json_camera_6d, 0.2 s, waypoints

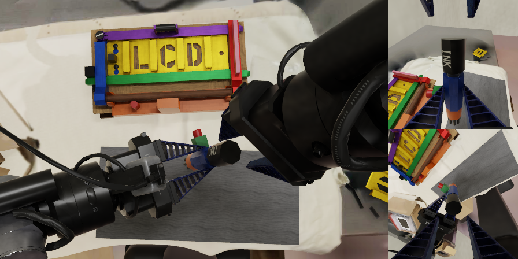R 58 26 447, -31 16 94, 72 69 12, 50. L 15 47 547, 90 -26 36, 30 95 -8, 32. Camera 749, 3 -10 -100
{"right": {"position": [0.058, 0.026, 0.447], "rotation": [0.623, -0.710, 0.330, 0.718, 0.686, 0.120], "gripper": 0.050}, "left": {"position": [0.015, 0.047, 0.547], "rotation": [0.325, -0.181, -0.928, 0.305, 0.949, -0.079], "gripper": 0.032}}

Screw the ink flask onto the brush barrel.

{"right": {"position": [0.057, 0.026, 0.447], "rotation": [0.249, -0.937, 0.244, 0.917, 0.310, 0.252], "gripper": 0.050}, "left": {"position": [0.015, 0.047, 0.547], "rotation": [0.324, -0.181, -0.928, 0.306, 0.949, -0.078], "gripper": 0.000}}
